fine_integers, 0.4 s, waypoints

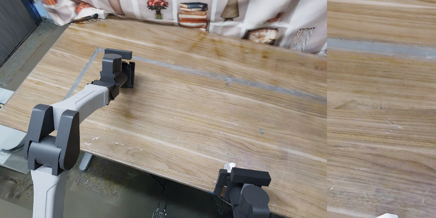R 348 -175 16, 85 14 -51, 16 -99 0, 74. L 629 298 17, 83 9 -55, 11 -99 1, 42. Camera 147 -4 733, 47 14 -87, 29 -96 0
34772,-17482,1632,-26553,-2120,-15047,7400,62930,29848,1718,-27193,-1609,-14668,4229

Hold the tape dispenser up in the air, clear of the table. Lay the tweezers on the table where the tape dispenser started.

34772,-17482,1632,-26553,-2120,-15047,7400,62655,29777,1332,-27253,-1581,-14546,4212
